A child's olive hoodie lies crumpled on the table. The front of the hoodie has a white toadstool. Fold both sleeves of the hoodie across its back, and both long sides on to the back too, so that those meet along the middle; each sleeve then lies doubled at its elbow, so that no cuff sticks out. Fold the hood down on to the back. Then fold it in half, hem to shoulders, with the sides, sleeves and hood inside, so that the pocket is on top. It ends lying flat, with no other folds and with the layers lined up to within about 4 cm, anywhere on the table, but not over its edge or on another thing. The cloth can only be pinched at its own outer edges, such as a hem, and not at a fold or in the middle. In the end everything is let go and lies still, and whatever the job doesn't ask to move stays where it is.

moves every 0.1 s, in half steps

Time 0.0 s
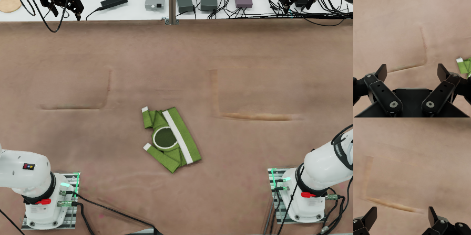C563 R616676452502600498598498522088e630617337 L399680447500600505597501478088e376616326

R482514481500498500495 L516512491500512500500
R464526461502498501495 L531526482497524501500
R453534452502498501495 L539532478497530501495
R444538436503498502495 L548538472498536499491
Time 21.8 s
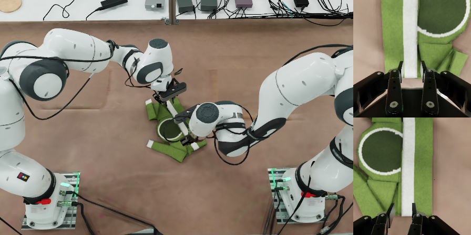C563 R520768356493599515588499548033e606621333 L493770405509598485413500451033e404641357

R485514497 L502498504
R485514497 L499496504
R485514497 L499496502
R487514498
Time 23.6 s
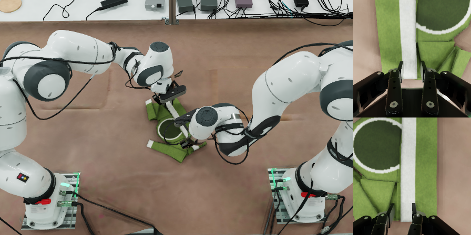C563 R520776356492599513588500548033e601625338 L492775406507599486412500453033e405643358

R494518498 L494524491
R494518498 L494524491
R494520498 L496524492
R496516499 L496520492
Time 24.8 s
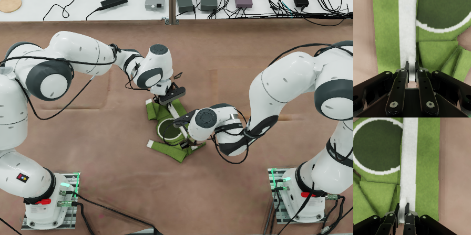C563 R519778356491599514588501548012e599626339 L492777406507599487412501453012e406644359

R505514496498500499488 L498514489497496501488
R505514496 L496514488
R504514498 L496514488
R504514498 L496514488
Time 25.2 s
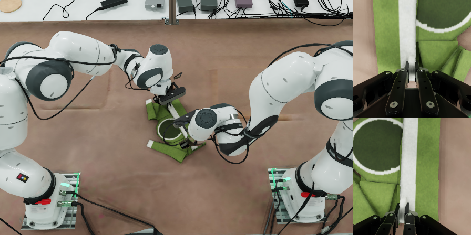C563 R519778356491599514588501548012e599626339 L492777406507599487412501453012e406644359

R502514497 L496514488
R502514497 L496514488
R502514497 L496514488
R502514497 L496514488
R502514497 L496514488
R502514497 L496514488
R502514497 L496514488
R504514498 L496514488
R502514497 L496514488
R506494499 L499494490
R510474499 L504474491
R513450502 L506450494
R518426505 L509426497
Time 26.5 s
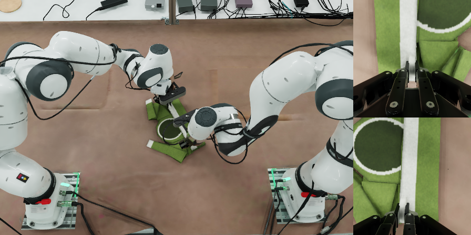C563 R518776356491599512588503547012e600625339 L493776406508599487412501453012e406643358

R525402510 L508400498
R533388512503496495490 L504382501496494502490
R540374515505492496490 L498368496496490502490
R548368515505488496490 L490362493494486501490
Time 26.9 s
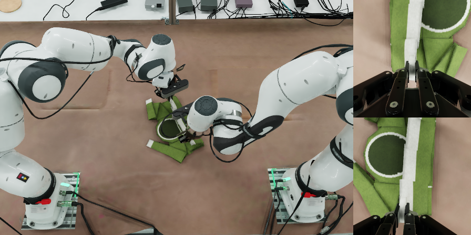C563 R517762357490599510588504548012e608620331 L494763409507599489412501453012e404639355

R551362517508484496490 L482354491494482498490
R553358518508482496490 L477350487494478498490
R548356518507480497490 L471346485494478498490
R543354515506480499490 L468346483493478500490
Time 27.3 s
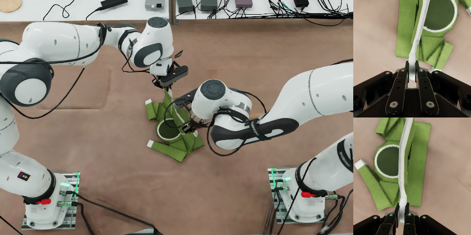C563 R520743361490599511584502555012e618615315 L492744410508599490416501446012e399631348

R536354515504480498490 L467346480493478500490
R528354512501480498490 L469346482494478498490
R522354514500480500490 L471348485492478497490
R516356516497480501490 L473350489492478497490
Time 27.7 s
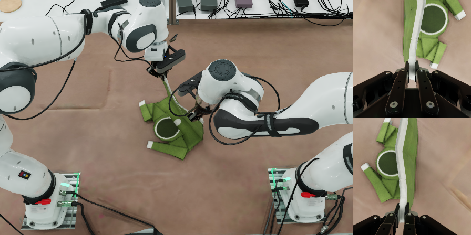C563 R524723365490599513579499561012e627614304 L488723411508599491421501439012e395625340

R519362525498476499490 L476354493494474494490
R520366531501472496490 L476358496497470493490
R523372542503466492490 L476366496501466488490
R524378550504462491490 L475370495503462488490
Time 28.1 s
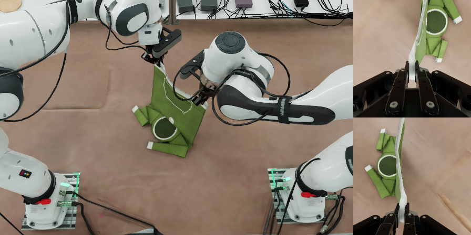C563 R526704372491599514571497570012e631614301 L485704414512599495430505429012e391621334

R530382563508460488490 L473376497504460486490
R530386573511460488490 L471378497506458487490
R530390581513460487490 L471384500506458487490
R528394584513460487490 L473388501506460487490
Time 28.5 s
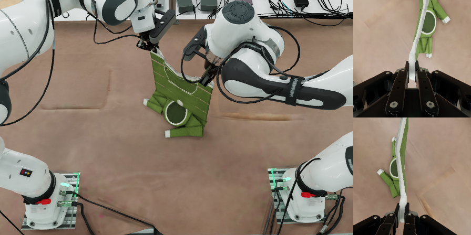C563 R530687384492598519557488581012e632614302 L482688418518598505446514417012e388617326

R524396583513460487490 L477390502508460488490
R520400585512460489490 L481390504509460487490
R514404591512460489490 L484392509511460488490
R513406595512460489490 L484394513509460489490
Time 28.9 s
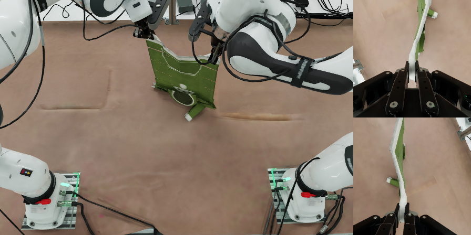C563 R533673398492596527541479588012e631614305 L479674420521597515463522409012e386616320

R510414603511460491490 L484402523513460492490
R508420607511460491490 L483410532513462494490
R505434604511466491490 L486426539512466496490
R502446598510470492490 L489438545512472496490
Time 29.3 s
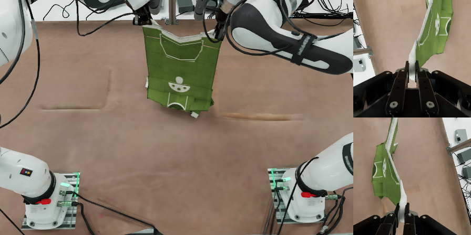C563 R535662414490594533526471592012e629613311 L478662426521594526481530407012e385615319

R498458583510476492490 L493452543509478497490
R498464583509478494490 L497462551509480497490
R494466588511478495490 L501468559511480495490
R495472572509480497490 L504476551508484496490
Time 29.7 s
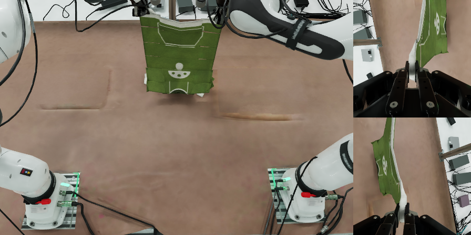C563 R536658426490593536518466592012e625614317 L476657433518592534490536407012e385616320

R493476575511480498490 L506480552508484496490
R495480572511482498490 L507482551508484496490
R495482557509484497490 L507482541505488496490
R496482553508484498490 L509484537505488496490
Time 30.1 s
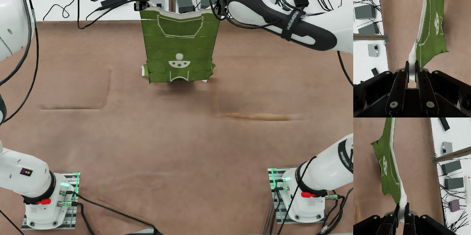C563 R535657436488591540513461591012e623614322 L476656439516591539496540409012e386617324

R495482547508484498490 L509486533505490496490
R496482545508486498490 L509486530505490496490
R497484537507488497490 L510488524504492498490
R496486531504488498490 L511488519502492497490
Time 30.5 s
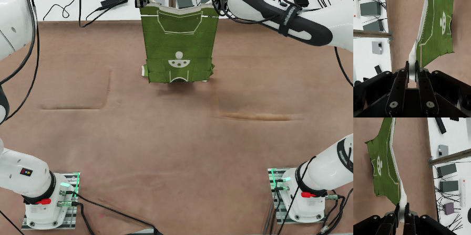C563 R535656442487590542509459591012e622615325 L475656444515589542499543410012e387617326

R497486527504488498490 L510486517502494497490
R497486527506488499490 L512486515502494497490
R498486525506490499490 L512488515502494497490
R498486525506490499490 L512488515502494497490
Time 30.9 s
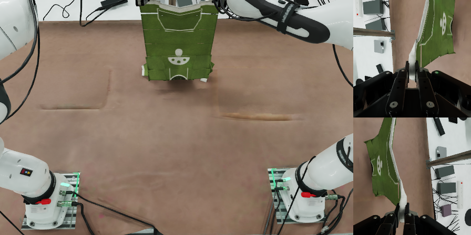C563 R535656445486589544508457590012e622615326 L475655446514589544501544410012e387618327

R499486523504490498490 L512488515502494497490
R498486518504490498490 L512490511502494497490
R497486512503492499490 L512490508
R496486509503492499490 L509490504
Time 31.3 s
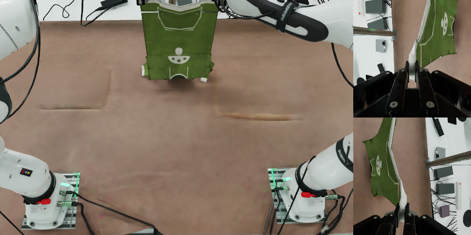C563 R535656447486589544507456590012e621616327 L476655447514588545502545411012e387618328

R498486506501492498490 L509490504
R498486506501492498490 L508488503
R498486506501492498490 L508488503
R499488504501494498490 L508488503
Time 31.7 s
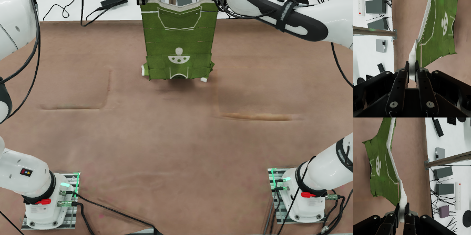C563 R535656447486589544506456590012e621616327 L476655447514588545503546411012e388618328

R499488504501494498490 L508490503
R501488503501494498490 L508490503
R501488503501494498490 L509492501
R501488503501494498490 L507494500
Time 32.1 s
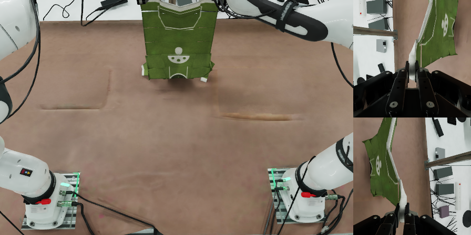C563 R535656448486589544506456590012e621616327 L476655447514588546503546411012e388618328

R499488502501494498490 L507494500
R501488503501494498490 L507494500
R499490502501494498490 L506494502
R499492502 L504496501
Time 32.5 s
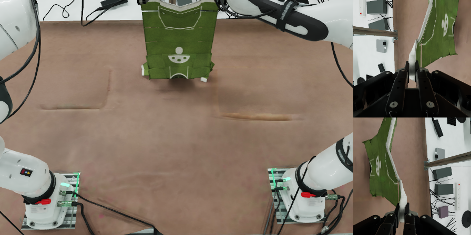C563 R535655448485588544506456590012e621616327 L476654447514588546503546411012e388618328

R499492502 L504496501
R499492502 L504496501
R499492502 L504494501
R499492502 L504494501
R499492502 L504494501
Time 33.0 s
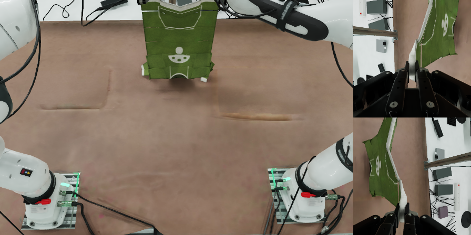C563 R535655448485588545505456589012e621616327 L476655447514588546503546411012e388618328

R500494500 L504494501
L504496501
R498500496 L506496499
R498502496 L504498498
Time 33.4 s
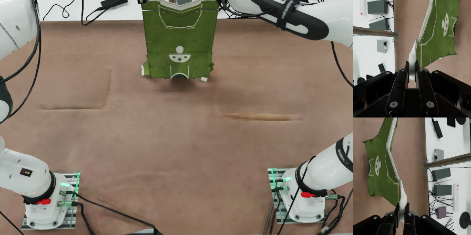C563 R535654448485588545504455589012e621616328 L476654448515588546504546411012e388618328

R498502496 L502500497
R498500496
hold
hold
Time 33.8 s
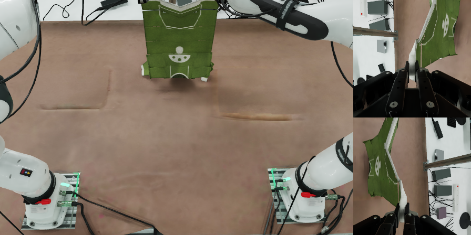C563 R535654448485588545503455589012e621616328 L477654448515588546504546411012e388618328

hold
R502500497
hold
hold
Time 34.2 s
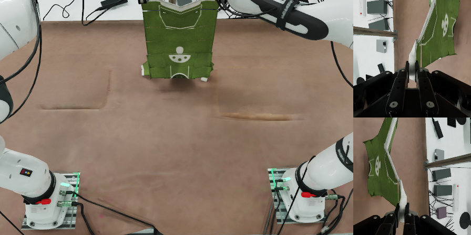C563 R535654448485588545503455589012e621616328 L477654447515588546504546411012e388618328

hold
hold
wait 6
R498510477497500501490 L501508481497500501490
R497520457496500499490 L501518460494500501490
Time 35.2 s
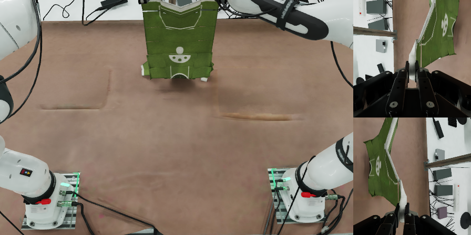C563 R535654447485589544503456590012e621616327 L477654447514588545504545411012e388618328

R498528438494500498490 L501528441494500501490
R504536426493500500490 L499534427493500500490
R509538415494502501490 L492540415493500500490
R514538411494504501490 L486538406493500500490
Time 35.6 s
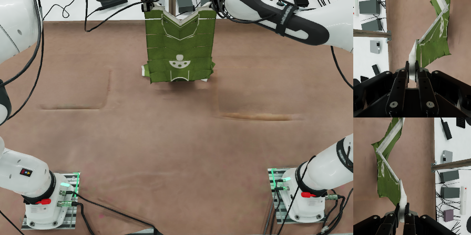C563 R533659440485591540500460592012e622615325 L480659440513590542503542409012e388617326

R516538407494504501490 L484538402494500498490
R516540407496506502490 L483538400492500497490
R516544407496506502490 L482542401493498496490
R516546407496508502490 L481544403493498496490
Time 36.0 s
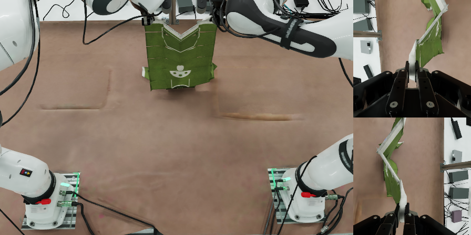C563 R533664428486592536499464593012e625614318 L480663428513592538502538408012e386615318

R515548409495508504490 L481548406493498496490
R516550412497506505490 L481550406493498496490
R515552414497506505490 L481552406493498496490
R515554416498506506490 L481552406494498494490
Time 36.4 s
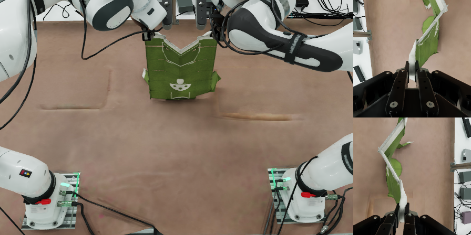C563 R533670417486594532499468595012e628613312 L480670417512593534501534406012e384614311

R515556416498508506490 L480554407496498495490
R515558416499508504490 L478556408496498495490
R515562416499508504490 L478560408494498494490
R514564415498506506490 L478562408494496494490
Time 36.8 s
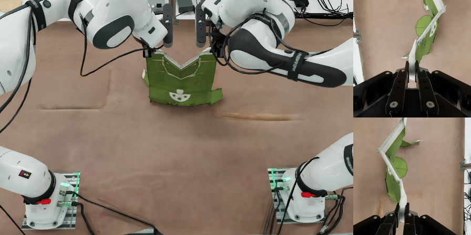C563 R533678406487595529499471596012e631613306 L481678406512594531500531405012e383614304

R515566416498506506490 L478564411494496494490
R517566417497506505490 L477566412494496494490
R517568417497508505490 L477566412494496494490
R515568416498508506490 L475568411496496492490
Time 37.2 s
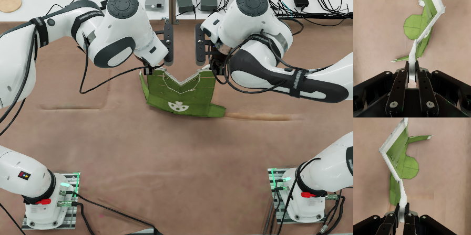C563 R533688394487596525498475597012e634614302 L481688394512596527500527404012e381614299

R514570418498508506490 L475568411496496492490
R517570417498506506490 L474568413496496492490
R517550439500506507490 L473548436497496493490
R517550442500506507490 L474548439497496493490
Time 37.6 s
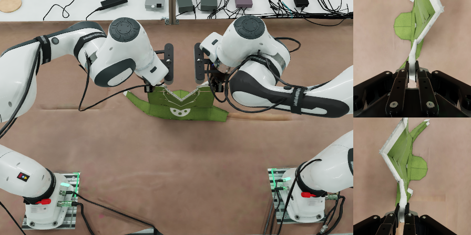C563 R533697384487597522497478597012e636614299 L481697384512596524499524403012e379614294

R517554439498508506490 L476550436496496492490
R516544448500508507490 L476542446496496492490
R515552442500508507490 L476550438496496492490
R514556437500508507490 L476554436497494493490
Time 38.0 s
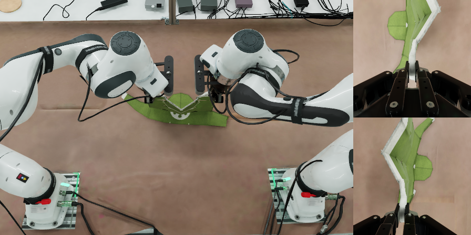C563 R533704377487597519498480598012e638615297 L481704376512597521499521402012e378614292

R515548445501508506490 L476544446498494492490
R516554441501506506490 L475550440498494492490
R516558436498506506490 L475554437498494492490
R517550446500508507490 L474546446498494492490
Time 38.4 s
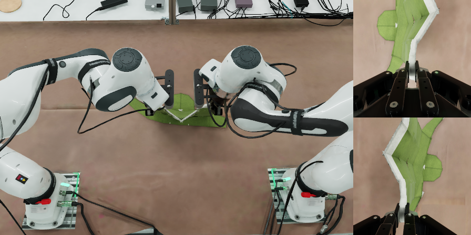C563 R533712369487598517497483598012e638615296 L481712368512598519499519402012e378615291

R516556443500508507490 L473552443497494493490
R516560441500508507490 L474556442497494493490
R517550449501508506490 L475548452498494492490
R518556445499506504490 L474554449498494492490
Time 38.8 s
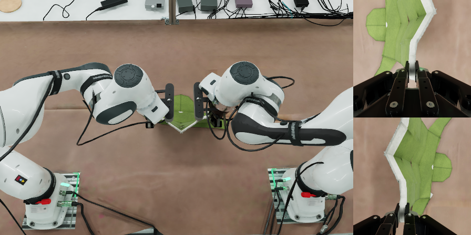C563 R533721361487598515498485599012e639615295 L481720360512598516498517401012e377615290

R516560441498506506490 L475558444497494493490
R513552451500506507490 L474548453497494493490
R514558447499508504490 L476554450497494493490
R512564443499508504490 L477560448496494492490
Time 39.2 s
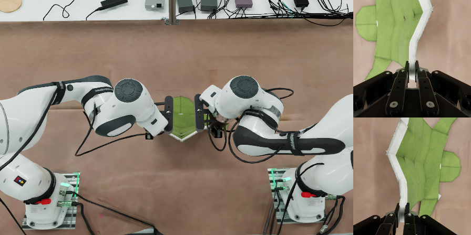C563 R534728353487598513497487599012e639615295 L481728352512598515498515401012e377615289

R511556452498508506490 L479552457497494493490
R508564445497506505490 L479560452494494494490
R509572443497506505490 L483566450494492494490
R506562451497506505490 L485560458494492494490
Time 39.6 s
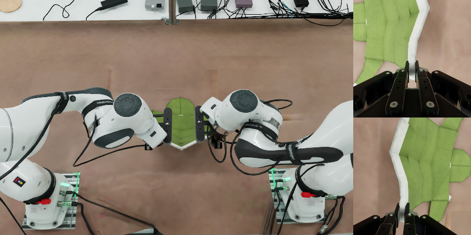C563 R535736346487599511497489599012e638615296 L480735344512598513498514401012e378615289

R507568447497506505490 L485568454493494493490
R507572442495506504490 L486572449492494494490
R507562450495506504490 L485562458492494494490
R508568445495506504490 L484566453492492494490
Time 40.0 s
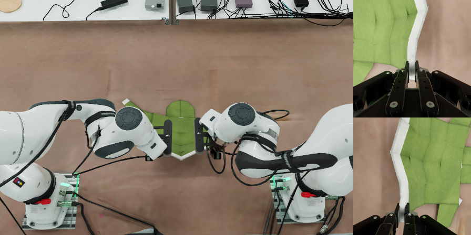C563 R534744339487599508497491600012e635614298 L480744337513599510498511401012e380615291

R509572441495508504490 L485570451492492494490
R509562451498508503490 L483560460493492496490
R511568445496506502490 L481566456493494496490
R510570442495506504490 L482570454495494497490
